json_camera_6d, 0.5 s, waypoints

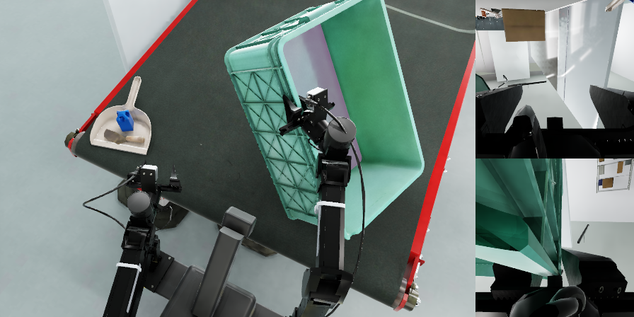R 126 -154 1047, -58 -74 34, -80 42 -43, 19. L -239 22 1282, 14 -82 55, -99 -12 8, 84. Camera 1329, 0 -53 -85
{"right": {"position": [0.126, -0.154, 1.047], "rotation": [-0.176, 0.523, 0.834, -0.799, 0.419, -0.432], "gripper": 0.019}, "left": {"position": [-0.239, 0.022, 1.282], "rotation": [0.002, 0.555, 0.832, -0.990, -0.117, 0.080], "gripper": 0.084}}

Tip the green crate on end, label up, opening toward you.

{"right": {"position": [0.160, -0.178, 1.039], "rotation": [-0.210, 0.290, 0.934, -0.955, 0.144, -0.259], "gripper": 0.000}, "left": {"position": [-0.239, 0.021, 1.282], "rotation": [0.003, 0.555, 0.832, -0.990, -0.114, 0.080], "gripper": 0.085}}
